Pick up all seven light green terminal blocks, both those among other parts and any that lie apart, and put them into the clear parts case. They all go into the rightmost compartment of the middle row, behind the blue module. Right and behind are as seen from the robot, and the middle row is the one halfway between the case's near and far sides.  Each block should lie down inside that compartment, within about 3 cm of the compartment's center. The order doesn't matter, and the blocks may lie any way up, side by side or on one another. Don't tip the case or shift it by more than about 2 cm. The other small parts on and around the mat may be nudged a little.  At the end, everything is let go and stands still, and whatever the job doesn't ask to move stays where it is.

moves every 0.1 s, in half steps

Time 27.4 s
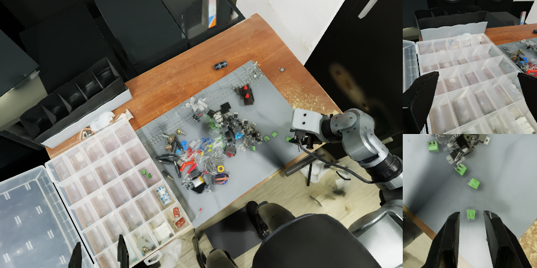C573 R557679302451587512525501597023e601643260 L446650239485525596598494517082e489662191

R503520500
R503528500
R501532498
R498528499
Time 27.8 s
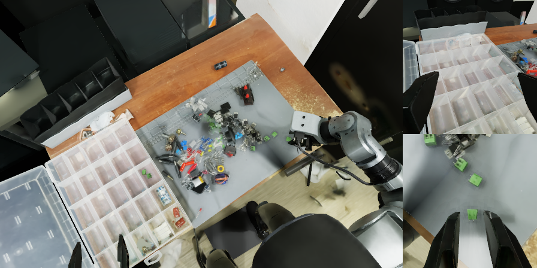C573 R557684302451586511525502597023e600644258 L446650239485525596598494517082e489662191

R500526500
R499518502
R500514500
R498508499
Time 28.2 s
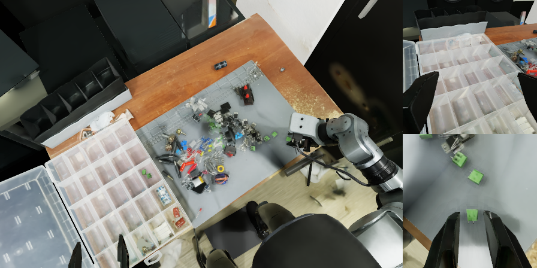C573 R558686302451586511525502597023e600645258 L446650239485525596598494517082e489662191

R497504500
R498504499501500498483
R498502499501500498483
R497502500500500500491
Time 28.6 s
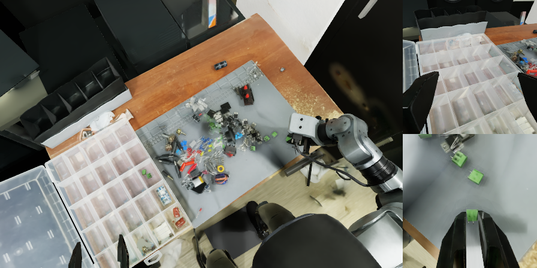C573 R558687302451587512525501597011e600646257 L446650239485525596598494517082e489662191

hold
hold
hold
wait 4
R501486498
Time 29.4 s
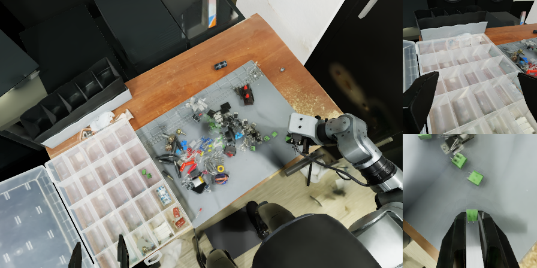C573 R557687302451587511525502597011e600645258 L446650239485525596598494517082e489662191

R501472498
R485448496503498500490
R471430496507494500490
R429438484511490498490
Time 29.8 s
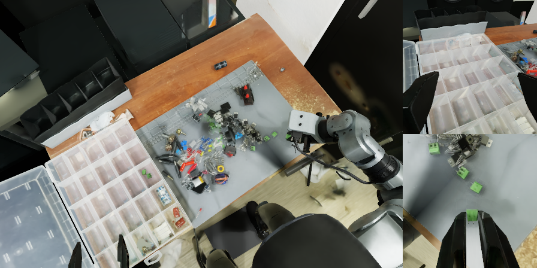C573 R554679302452587512524499597010e598644262 L446650239485525596598494517082e489662191

R399456474513486500490
R372478461515482496491
R365494456515482494490
R361502455516476495490
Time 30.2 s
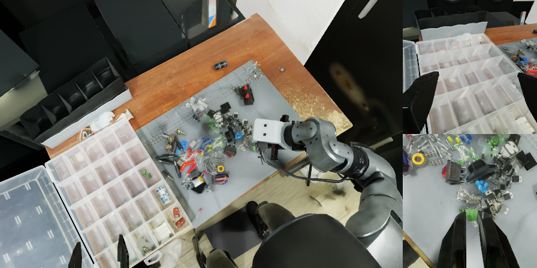C573 R529673296449585514511490599010e585645272 L446650239485525596598494517082e489662191

R418506469513488490490
R420506473516490489490e396538492
R394496475523488490490e374530485
R358486473532482491491
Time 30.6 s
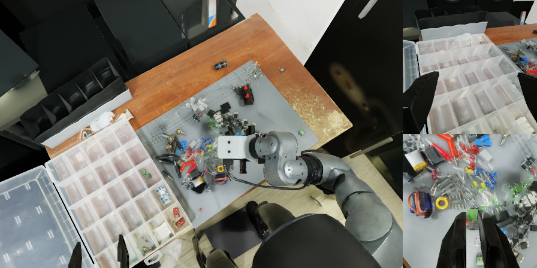C573 R510673289449585514500483599010e565650273 L446650239485525596598494517082e489662191

R356488472533480490491
R363494472527480490491
R371496475523482492491
R377496477520484493491
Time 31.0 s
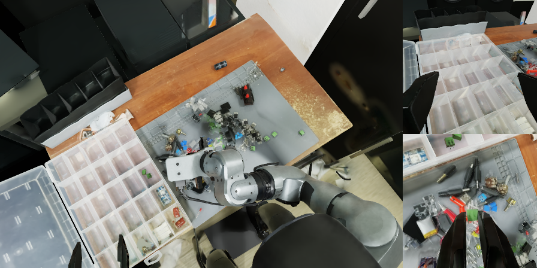C573 R485671282450584521487469594010e542647266 L446650239485525596598494517082e489662191

R389498481516488495491
R399500484514490495491
R415510486508492499491
R427520488506494499491
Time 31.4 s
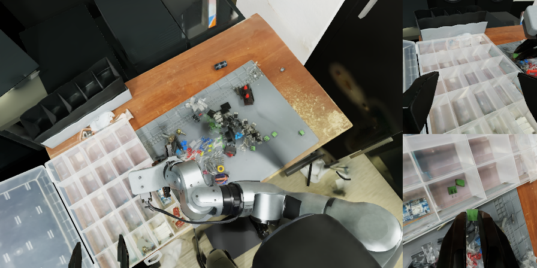C573 R467672279451583524481462591010e529639257 L446650239485525596598494517082e489662191

R452536497
R467542498
R480536500
R481522496
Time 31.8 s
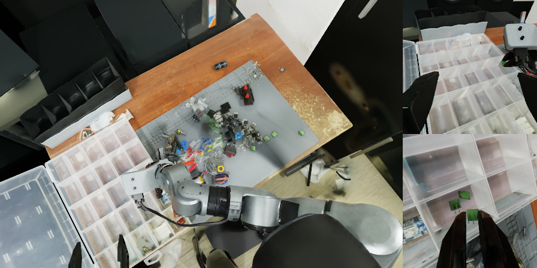C573 R463679279452584524481463591010e525635254 L446650239485525596598494517082e489662191

R485508496502496504514
R488498496502496504508
R493492500503498502505
R494490501
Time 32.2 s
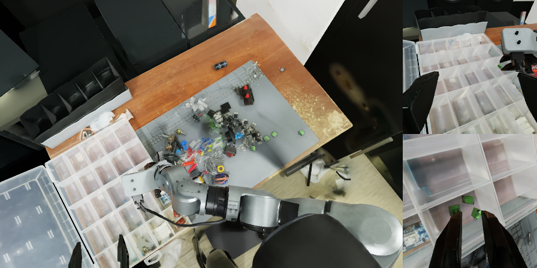C573 R462682279451584523480463591018e525634254 L446650239485525596598494517082e489662191

R493490500
R494490501
R494492501
R494492498
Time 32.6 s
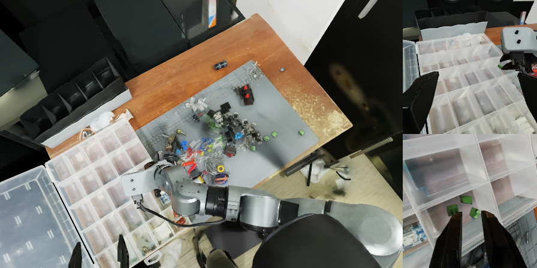C573 R462681279451584525481462591018e525634254 L446650239485525596598494517082e489662191

R496494499
R496494499
R496496499
R497498498
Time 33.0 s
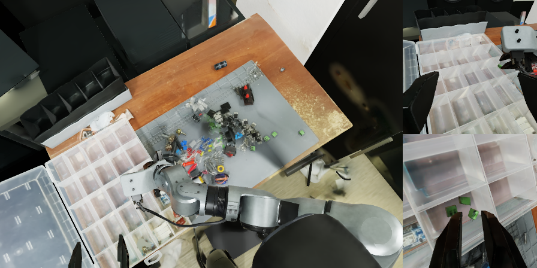C573 R462680279451583525481461590018e525634254 L446650239485525596598494517082e489662191

hold
hold
hold
R504488498
R508474496
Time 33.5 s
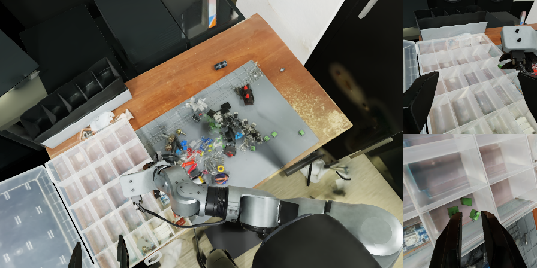C573 R462680278450583523480463591018e525634254 L446650239485525596598494517082e489662191

R517454498500500500506
R526440502503500500506
R552454514500496500500
R573472520496490499500
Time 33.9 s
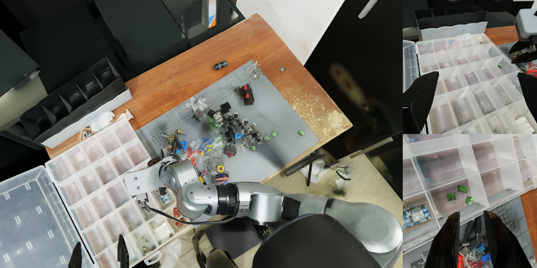C573 R469673280451584522479464591023e530639258 L446650239485525596598494517082e489662191

R599486525491482498500
R614492525488476499500
R626496529484470498500
R627496528481466498500
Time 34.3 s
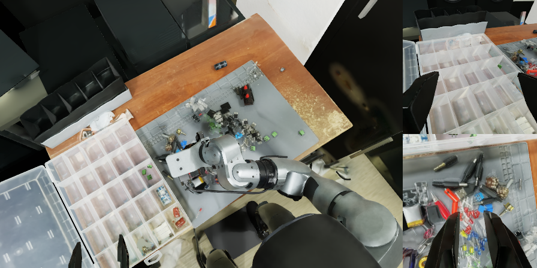C573 R491674287453588510466472590023e549647271 L446650239485525596598494517082e489662191

R630496533477466498500e635496554
R631494536474464498500e634480541
R629494535473464500500
R623494530470464503500
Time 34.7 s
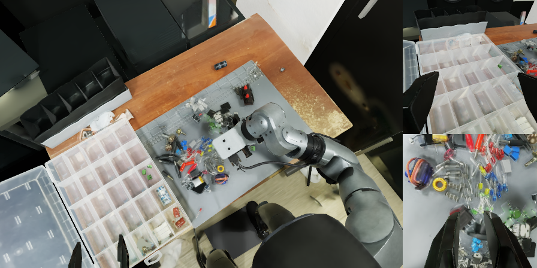C573 R516676294459590487447487584023e572644278 L446650239485525596598494517082e489662191

R622492541476470502500
R618492543480474503500e574442511
R602498537482480504500
R594504531485484504500
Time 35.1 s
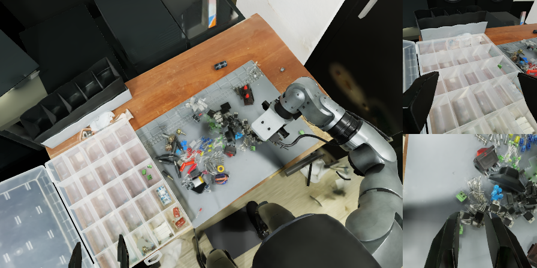C573 R536676301464589471434498575023e584636280 L446650239485525596598494517082e489662191

R575510524488490503500
R566512525492494504500
R544510521495498504500
R536508519
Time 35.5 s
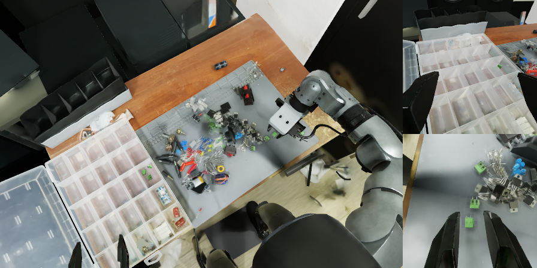C573 R546680303466587464429502571023e586633280 L446650239485525596598494517082e489662191

R520502513
R513496510
R506492509e505488504
R506492509
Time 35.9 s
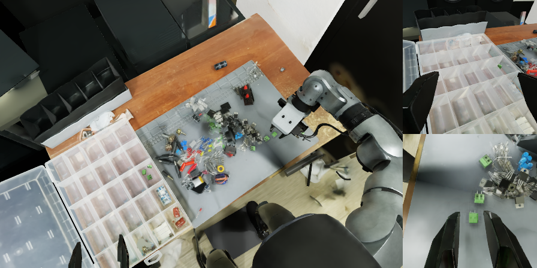C573 R547681304467587463429502570023e586632281 L446650239485525596598494517082e489662191

R506492509
R506492509500506503500
R504492508
R504496505
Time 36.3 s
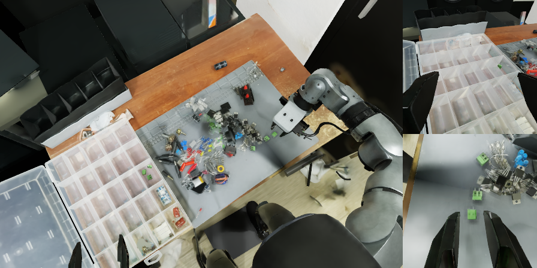C573 R548680305465587464430501572023e586631281 L446650239485525596598494517082e489662191

hold
hold
hold
hold
R500510500
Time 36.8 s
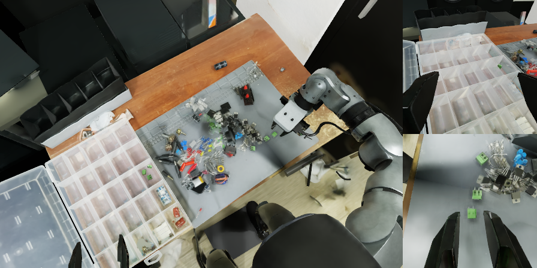C573 R548680305464586464431501572023e586632281 L446650239485525596598494517082e489662191

R499518502
R499526502
R499532502
R500528503
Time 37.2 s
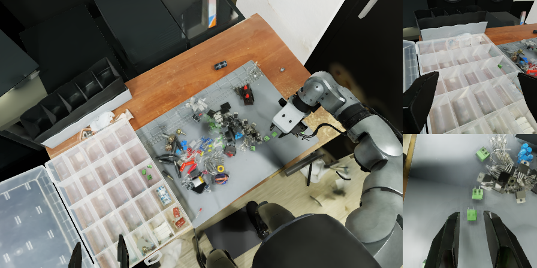C573 R548684305464586464431501572023e585633281 L446650239485525596598494517082e489662191

R500526500e487494508
R502518501e491488508
R500510497
R501510496
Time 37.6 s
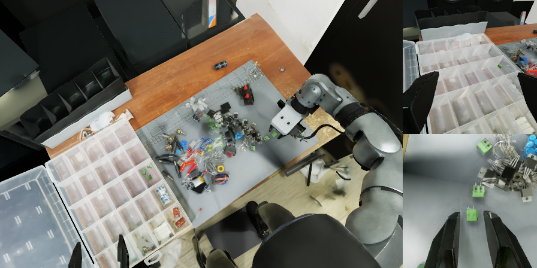C573 R548686305465587465431501572023e583632282 L446650239485525596598494517082e489662191

hold
R500502500500498500483
R496500499500498500483
R496500499500498500492
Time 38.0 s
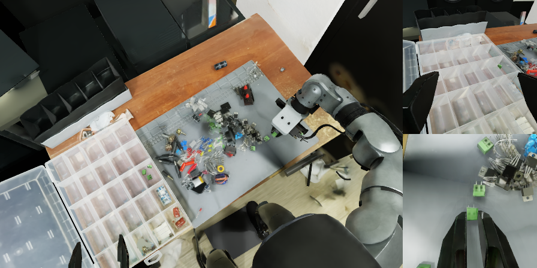C573 R548687305465587465431501572010e583632282 L446650239485525596598494517082e489662191

hold
hold
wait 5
R500488500
R500474500
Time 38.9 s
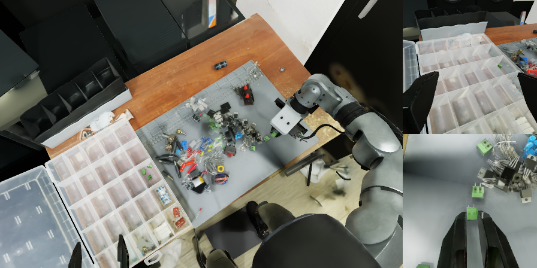C573 R548686305465587465430501571010e584631282 L446650239485525596598494517082e489662191

R488452496502504501500
R476436492502508504500
R437444478506512505500
R408460466506516505500e504468505
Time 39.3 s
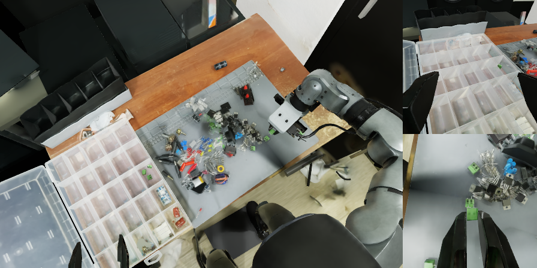C573 R544678304464588468433499574010e588627282 L446650239485525596598494517082e489662191

R380476457511520506500e482484514
R370486453512526504500
R366496449513530502500
R365492453518534503500
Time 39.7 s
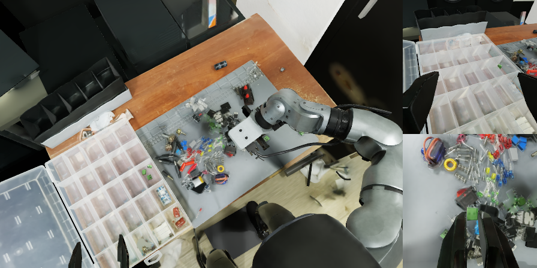C573 R520674296457588479442490581010e581626285 L446650239485525596598494517082e489662191

R368496456519534502500
R372496461519536502500
R380496470520536500500
R381496475520536500500
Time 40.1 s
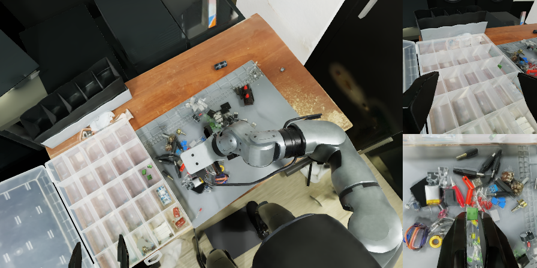C573 R492672284452588497458480588010e555631284 L446650239485525596598494517082e489662191

R387494480519532502500
R395496483517530500500
R410496497514528501500
R415496496512522501500
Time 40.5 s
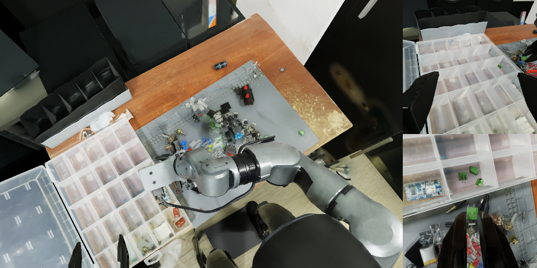C573 R474672278452587509469473591010e536631274 L446650239485525596598494517082e489662191

R430510503509516502500
R438522499506508502500
R461536508504506501500
R478542513504504501500
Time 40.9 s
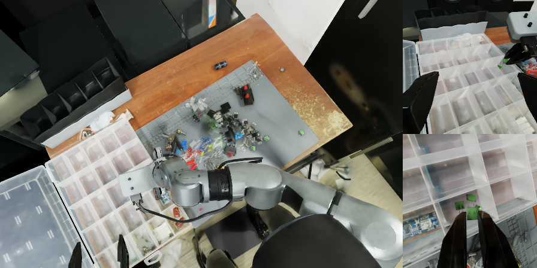C573 R463676276453587514475472593010e526627262 L446650239485525596598494517082e489662191

R489536512
R491526508506498502500
R493510510506498502508
R494504505506496502508
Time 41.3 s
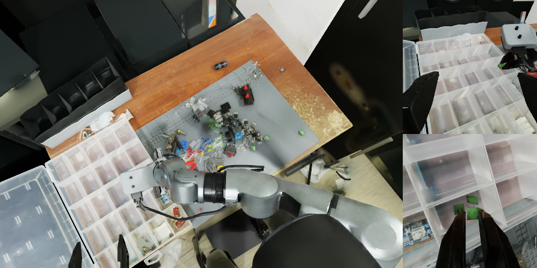C573 R462681278453587515477472593014e524627259 L446650239485525596598494517082e489662191

R495498504506498502506
R494496501506496502500
R497498500506498499500
hold
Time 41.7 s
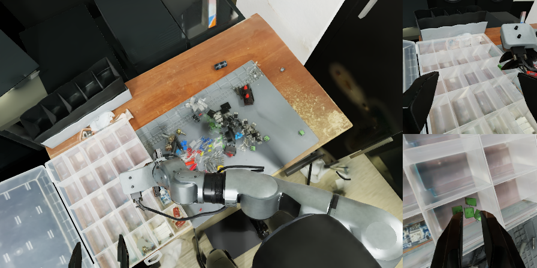C573 R462681278452586516477470593017e524627259 L446650239485525596598494517082e489662191

hold
hold
hold
hold
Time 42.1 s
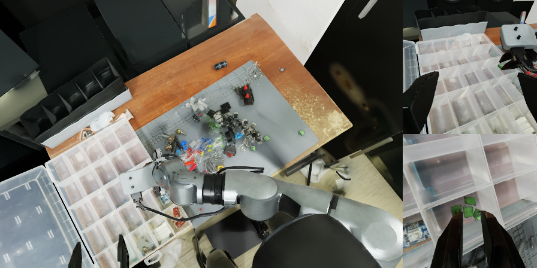C573 R462681278452586517476469592017e524627259 L446650239485525596598494517082e489662191

hold
R502484497
R507470498
R518454493497498500507
R532448494497498498507
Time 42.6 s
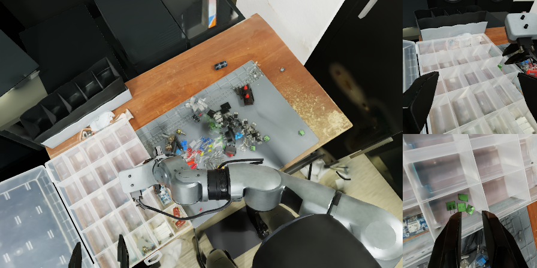C573 R463674279452586518476467591021e527628264 L446650239485525596598494517082e489662191

R560464497491492498500
R587486508490490497500
R619502522485484496500
R630504520482474497500
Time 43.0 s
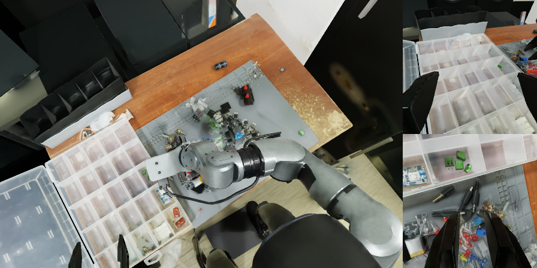C573 R481673285454588512471473592023e542631278 L446650239485525596598494517082e489662191

R635504517477466498500
R630502510473462500500
R629500515472462501500
R632498524473464502500
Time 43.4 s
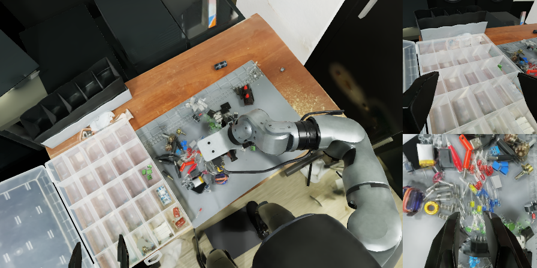C573 R509675293458591492455487588023e568629286 L446650239485525596598494517082e489662191

R622494524475464504500
R616492535478470506500
R604494535482476507500
R592496534485480506500
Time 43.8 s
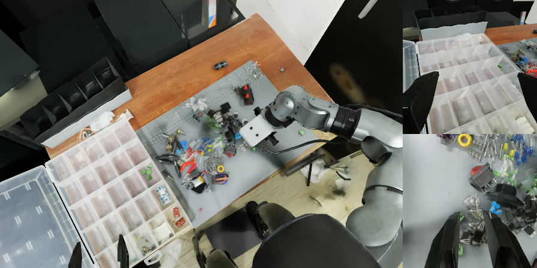C573 R528677297462589475441498580023e584626284 L446650239485525596598494517082e489662191

R573502530491486506500
R563508530494492505500
R545508524496498505500
R534508521
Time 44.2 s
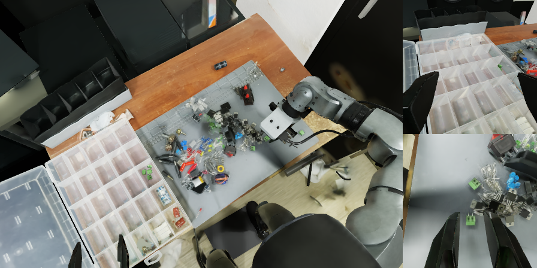C573 R541680301465587466434502575023e587626282 L446650239485525596598494517082e489662191

R518502513
R507498510
R501494508
R501494508499506504500
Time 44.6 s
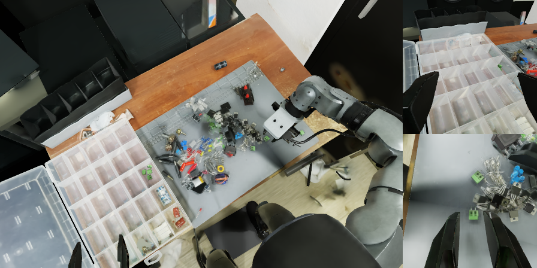C573 R542680301465587466433502574023e587627282 L446650239485525596598494517082e489662191

R501494508499504504500
R501494508500504503500
R499494504
R499496502
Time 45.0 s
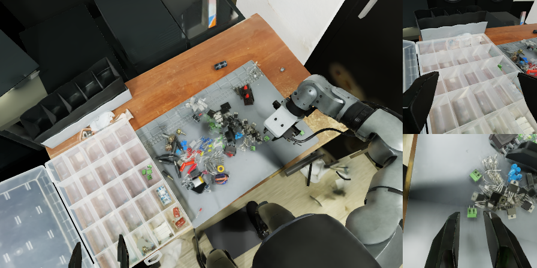C573 R542680302464587467434501575023e588627282 L446650239485525596598494517082e489662191

hold
hold
hold
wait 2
R500508503
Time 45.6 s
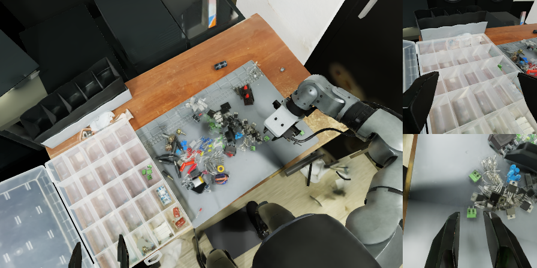C573 R542680302463587467434501575023e587627282 L446650239485525596598494517082e489662191

R500518503
R499528502
R501534498
R503530500
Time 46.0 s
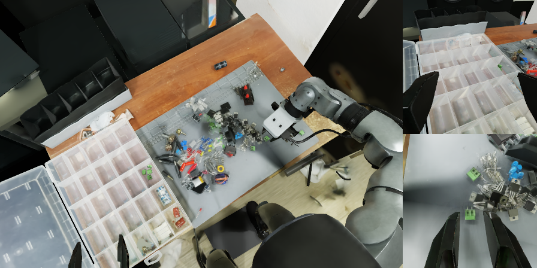C573 R542683302462586467435501576023e586629282 L446650239485525596598494517082e489662191

R503526500
R503520500
R502516497
R502510497
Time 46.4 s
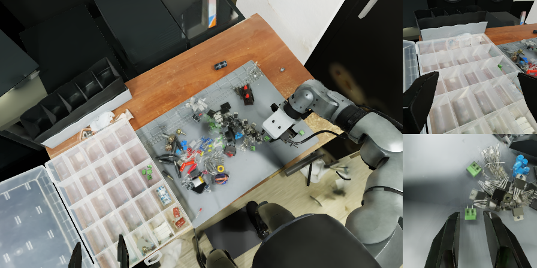C573 R542686302462586467435501576023e585630282 L446650239485525596598494517082e489662191

R500506497
R500506497498498499483
R501506498498498499483
R500504497500498500492e498492503
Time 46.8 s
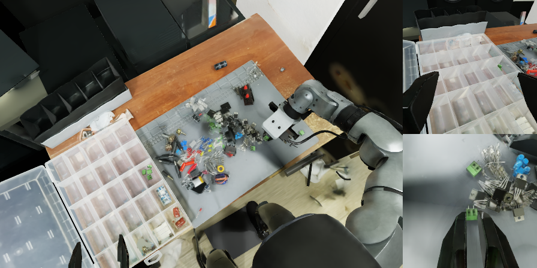C573 R542686303462586467435500576010e585630282 L446650239485525596598494517082e489662191

R501504498e499492504
R502504494
R501504496
R502502497
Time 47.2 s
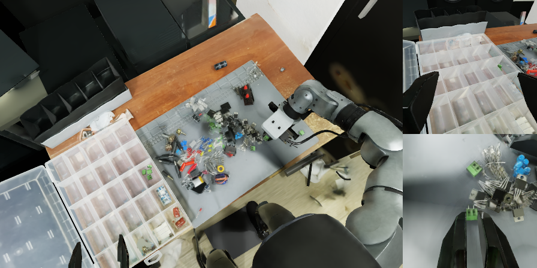C573 R542686303462587467434500575010e585629282 L446650239485525596598494517082e489662191

R502502497
hold
hold
hold
R501488498
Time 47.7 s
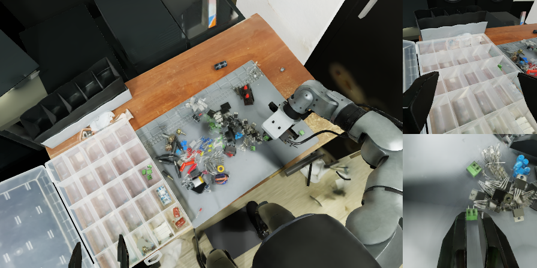C573 R542686302462586467435500576010e585629282 L446650239485525596598494517082e489662191

R501474498
R484450495502502501500
R468430496505504504500
R425434484507506508500
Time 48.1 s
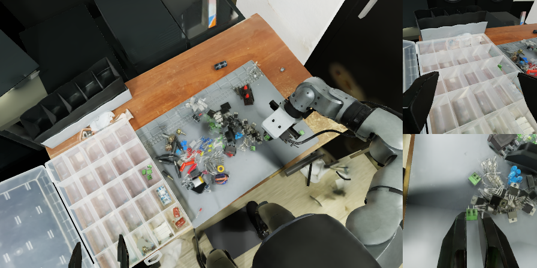C573 R540679301463587468436501577010e586626283 L446650239485525596598494517082e489662191

R393452469508508509500
R366470459510512510500
R358480456511516508500
R354484455512518507500
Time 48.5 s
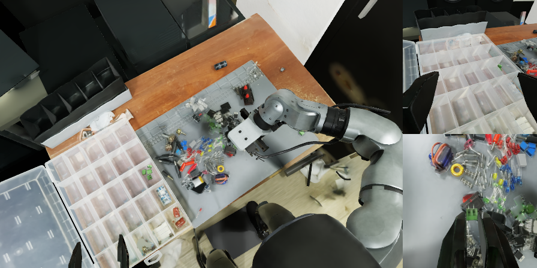C573 R516675293456586474440494580010e577626285 L446650239485525596598494517082e489662191

R357484460515522506500
R359486461515522506500
R360486463514520508500
R371486475515522506500
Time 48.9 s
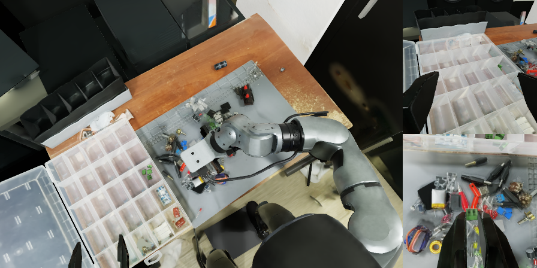C573 R490673282450585483448487585010e556630285 L446650239485525596598494517082e489662191

R375486476515518506500
R388488483514516505500
R398488493514516505500e405492443
R414496501512512504500e423490442
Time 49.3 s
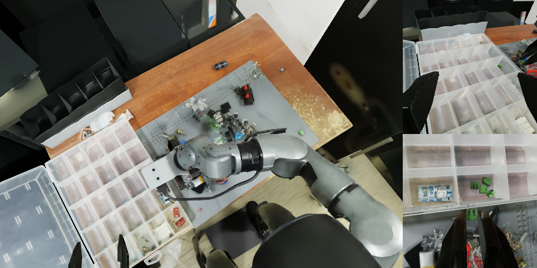C573 R471673275448585490455483588010e538630276 L446650239485525596598494517082e489662191

R420502493508506506500
R444516508509504504500
R463530512508502503500
R480526517509500504500
